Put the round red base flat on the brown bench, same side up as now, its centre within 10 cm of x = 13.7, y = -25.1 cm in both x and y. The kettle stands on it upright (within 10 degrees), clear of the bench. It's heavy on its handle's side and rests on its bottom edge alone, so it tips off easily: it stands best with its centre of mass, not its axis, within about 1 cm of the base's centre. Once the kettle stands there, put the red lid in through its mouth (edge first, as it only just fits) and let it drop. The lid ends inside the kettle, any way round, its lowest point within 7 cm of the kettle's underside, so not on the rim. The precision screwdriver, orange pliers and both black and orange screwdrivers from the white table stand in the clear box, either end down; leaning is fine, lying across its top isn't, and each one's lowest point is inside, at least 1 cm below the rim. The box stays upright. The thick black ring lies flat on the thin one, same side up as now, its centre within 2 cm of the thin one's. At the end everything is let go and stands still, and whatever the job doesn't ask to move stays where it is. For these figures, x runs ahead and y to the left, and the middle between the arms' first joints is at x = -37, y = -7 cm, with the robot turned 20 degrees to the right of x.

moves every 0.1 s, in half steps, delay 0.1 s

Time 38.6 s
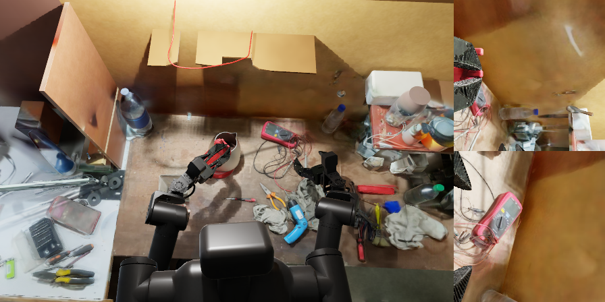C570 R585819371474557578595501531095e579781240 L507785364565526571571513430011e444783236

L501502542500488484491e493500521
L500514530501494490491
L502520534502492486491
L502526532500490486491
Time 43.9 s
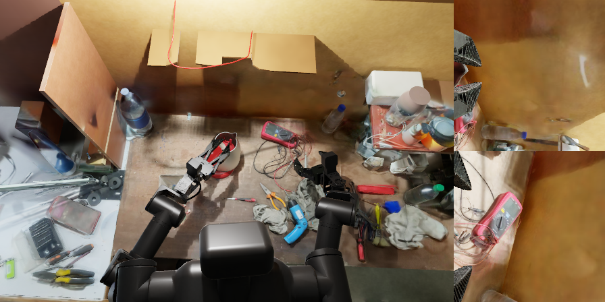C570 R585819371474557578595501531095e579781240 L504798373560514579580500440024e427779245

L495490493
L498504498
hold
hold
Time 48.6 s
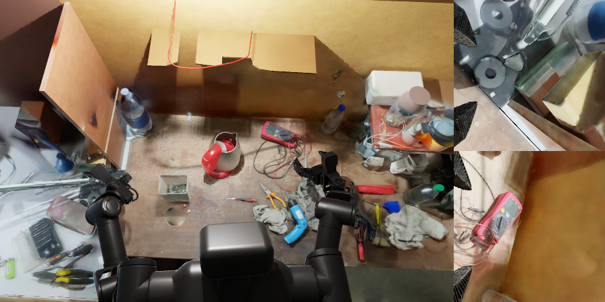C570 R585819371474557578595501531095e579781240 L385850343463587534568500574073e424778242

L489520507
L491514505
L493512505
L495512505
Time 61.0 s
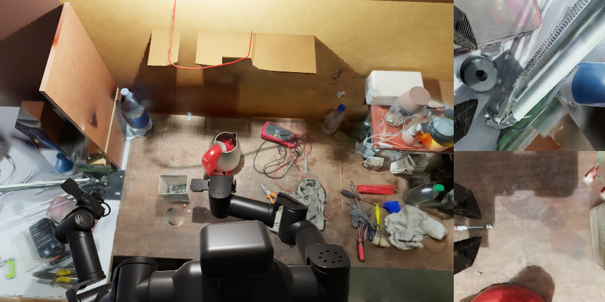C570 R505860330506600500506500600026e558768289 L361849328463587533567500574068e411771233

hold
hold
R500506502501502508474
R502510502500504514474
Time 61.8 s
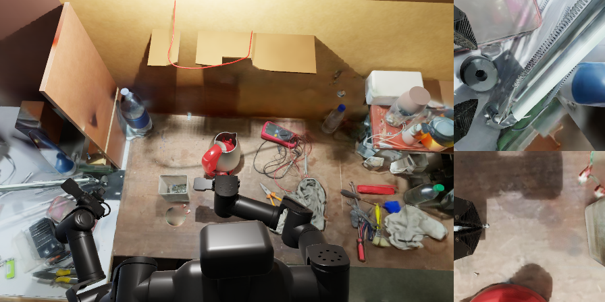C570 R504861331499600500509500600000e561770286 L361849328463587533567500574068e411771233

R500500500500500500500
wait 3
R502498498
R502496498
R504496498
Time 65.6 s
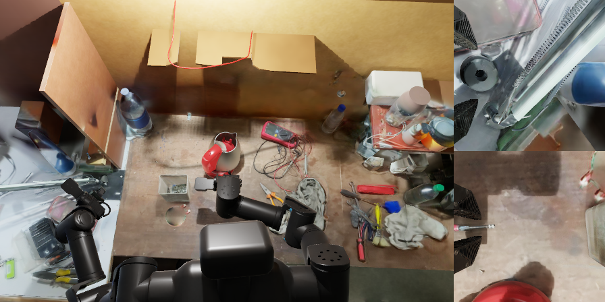C570 R506859331498600501507500600025e563770286 L361849328463587533567500574068e411771233

R498514498
R500514498
R498514498
R498510498
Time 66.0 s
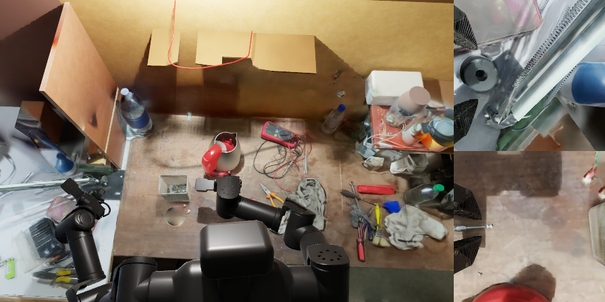C570 R506861331498600501507500600025e563771285 L361849328463587533567500574068e411771233

R498508498
R500508500
R500508498
R500508498
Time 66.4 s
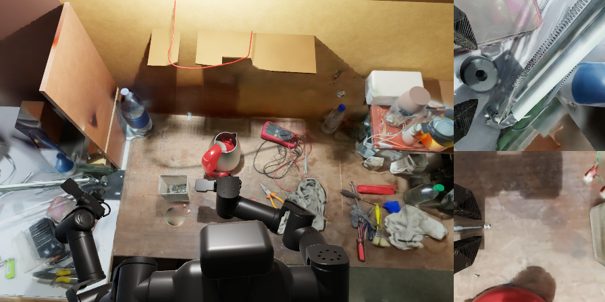C570 R506863331498600501507500600025e562771284 L361849328463587533567500574068e411771233

R498508498
R500500500
R500500500
hold
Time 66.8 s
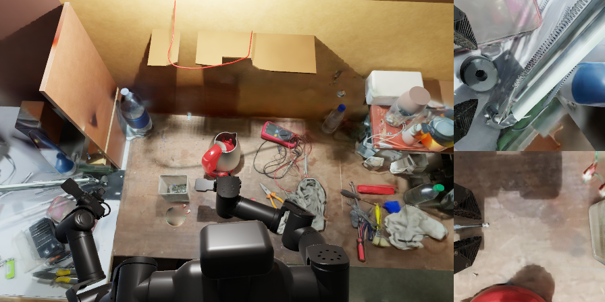C570 R505863331498600501507500600026e561771284 L361849328463587533567500574068e411771233

hold
R500498500
R502496500
R502496500502500500475
R502498500502500500475
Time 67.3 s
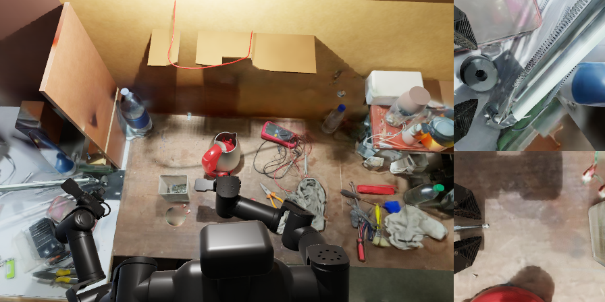C570 R505863331498600500507500600022e561771284 L361849328463587533567500574068e411771233

R502500500500500500484
R502500500500500500494
R502500500500500500494
R502500500500500500494
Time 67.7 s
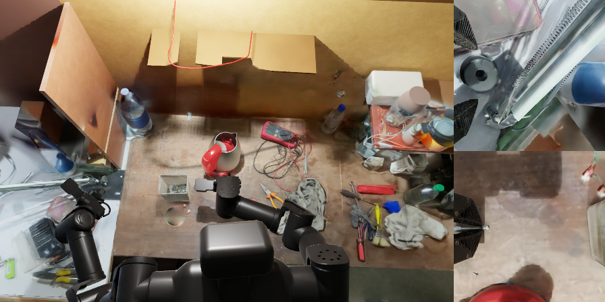C570 R505863331498600501507499600007e562771285 L361849328463587533567500574068e411771233

R502470500
R502440500
R501426508
R501424510
R501454508
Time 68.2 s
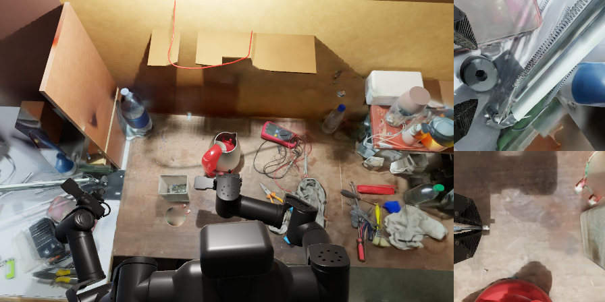C570 R505852330497600499508501600007e565769288 L361849328463587533567500574068e411771233

R501484510
R504500502
hold
hold
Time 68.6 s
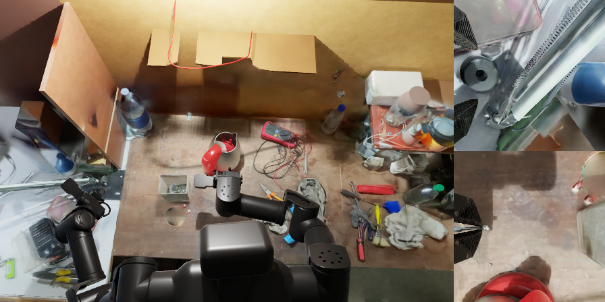C570 R505848331497600501507500600007e566767290 L361849328463587533567500574068e411771233

hold
R472476519505504513494
R441450537509510527494
R426438543510512533494
R427440537510510535494
R427438533510510535494
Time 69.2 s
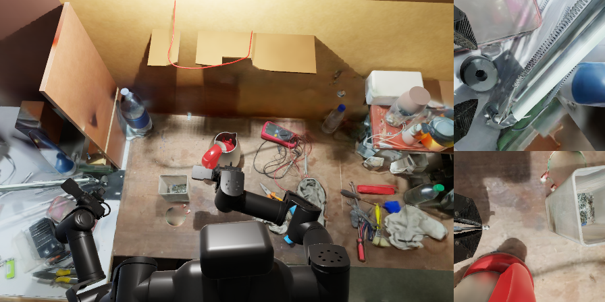C570 R494838339480598508513494599007e566769288 L361849328463587533567500574068e411771233

R430436530510510535494
R429430520510506535494
R432428512510504535494
R435424504510500535494
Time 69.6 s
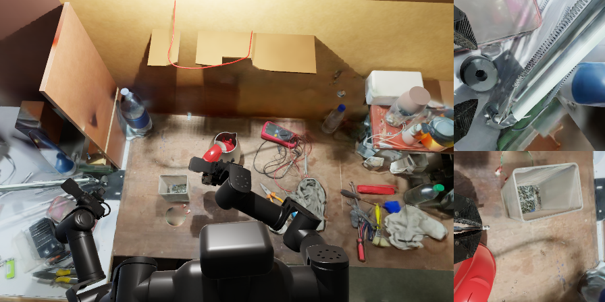C570 R480824345457589518520490597007e564772283 L361849328463587533567500574068e411771233

R438422496510498535494
R443420489512498536494
R444418481512496536494
R447420475510496535494e514512469
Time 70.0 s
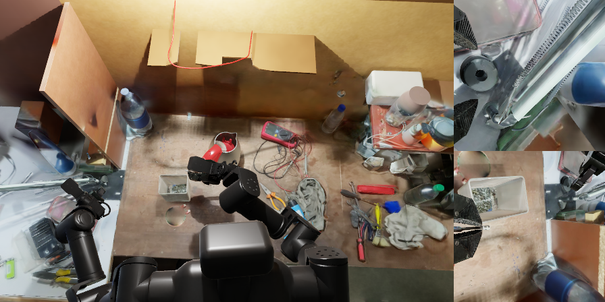C570 R468808345436573524521487597007e563776275 L361849328463587533567500574068e411771233

R449420476510496535494e515510474
R456428485512498532494
R454438484510502533494
R447450486506506535494
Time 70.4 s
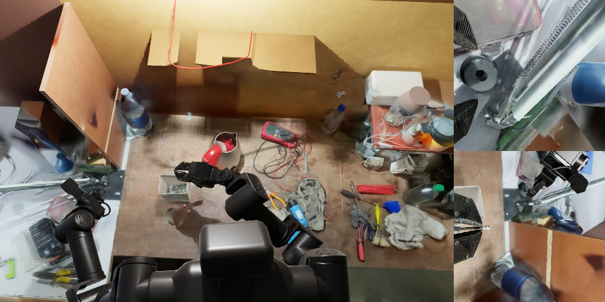C570 R456791341420553528523483596007e564779268 L361849328463587533567500574068e411771233

R449462492502510534494e495510459
R456484499498514530494e499506472
R482502502498508514494e507502491 Le498500500
R482508498497506512494
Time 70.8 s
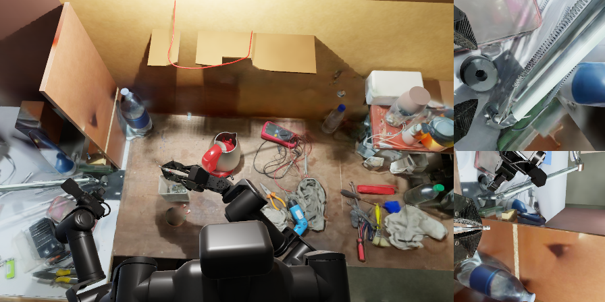C570 R447784340412533535533487594007e562781260 L361849328463587533567500574068e411771233

R479498506500510514494
R484504498497506510494e508500501
R488504501497504508494e516498514
R489500509501506506494
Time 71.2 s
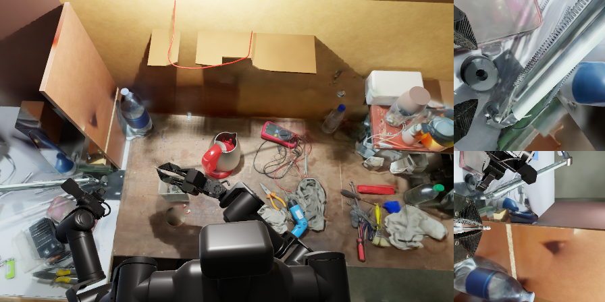C570 R443784341412525540539492592007e562781258 L361849328463587534567500574068e411771233

R485502504499506508494
R482500500499506510494e507498507
R484502500499506510494e514498514
R488504503501504508494
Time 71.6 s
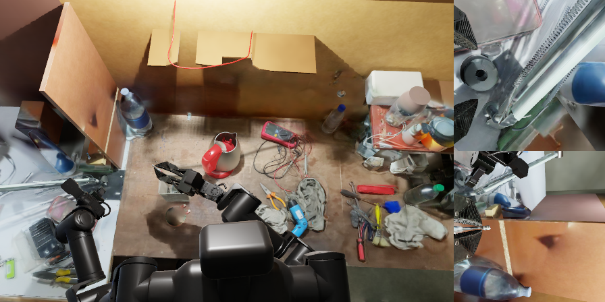C570 R440784342412520544544495590007e562781259 L361849328463587533567500574068e411771233

R492502501499504506494
R496504498e510498513
Re514496518
hold
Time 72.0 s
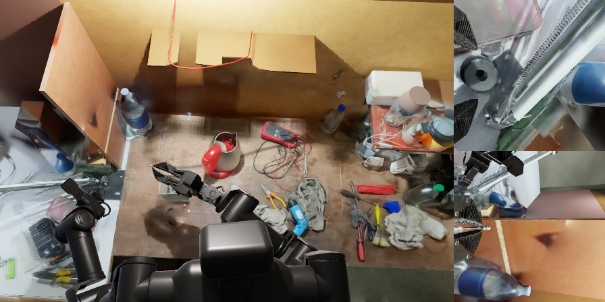C570 R439784342413517546546497589007e564781260 L361849328463587533567500574068e411771233

hold
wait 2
R500526500
R500552500
R504574498e520496517
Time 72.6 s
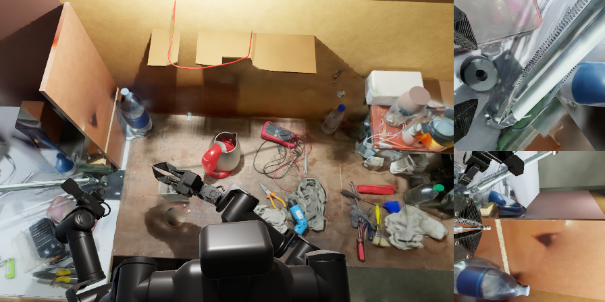C570 R439787342413516546546496589007e565781261 L361849328463587533567500574068e411771233

R502574498e521494523
R504572500
R502568500
R500542498
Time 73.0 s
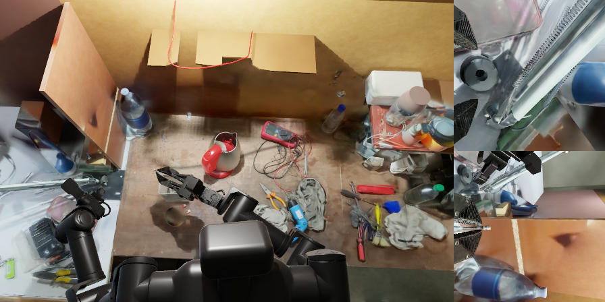C570 R439801342413517546546496589007e567780264 L361849328463587533567500574068e411771233

R498536498e505494523
R496534498e505492527
R502546500
R500526502
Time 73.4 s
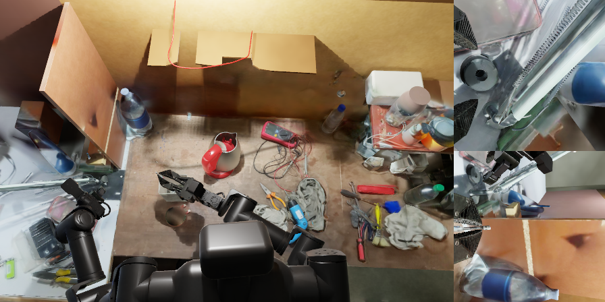C570 R440809342413517546546497589007e568779266 L361849328463587533567500574068e411771233

R498518500
R496514500e502494520
R496520498e503492523
R500518500
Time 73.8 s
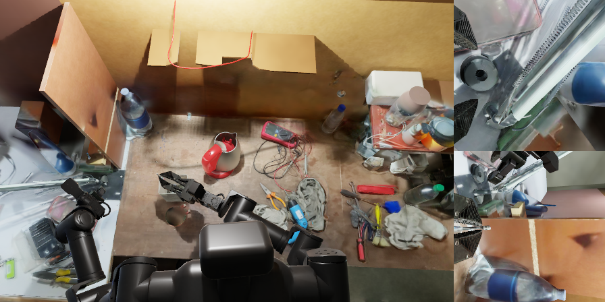C570 R439813342413517546546497589007e567779268 L361849328463587533567500574068e411771233

R500516500
R500514500
R496512498e498494516
R496510498e502494518
